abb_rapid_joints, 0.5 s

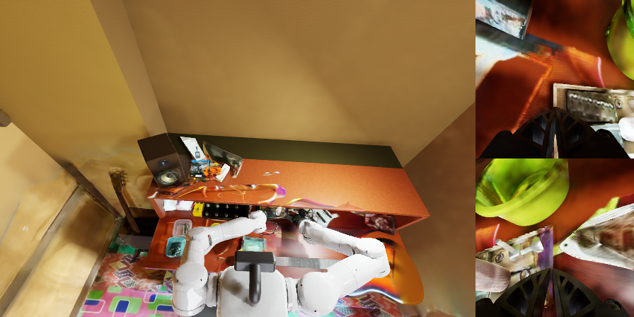R joints -1 -24 -49 -99 121 -12 -8, 468 -274 12, 69 26 -68, -2 -93 -37, 4. L joints 43 -80 -13 -82 -107 0 63, 479 -105 13, 56 -22 -80, 12 -93 34, 5. Camera -86 56 1251, 63 1 -78, 4 -100 2
T_ROB_R: MoveAbsJ [-1.2,-24.1,-48.9,-99.4,120.7,-12.4,-8.1], vmax, fine, tool0;
T_ROB_R: g_MoveTo 4.5;
T_ROB_L: MoveAbsJ [43.1,-80.1,-12.5,-82.5,-107.1,-0.3,63.2], vmax, fine, tool0;
T_ROB_L: g_MoveTo 4.6;

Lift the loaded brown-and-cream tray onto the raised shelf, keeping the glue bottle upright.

T_ROB_R: MoveAbsJ [1.3,-18.5,-50.4,-106.4,116.6,-12.3,-11.3], vmax, fine, tool0;
T_ROB_R: g_MoveTo 0.0;
T_ROB_L: MoveAbsJ [44.3,-77.6,-12.1,-89.8,-106.7,-2.2,67.1], vmax, fine, tool0;
T_ROB_L: g_MoveTo 0.0;
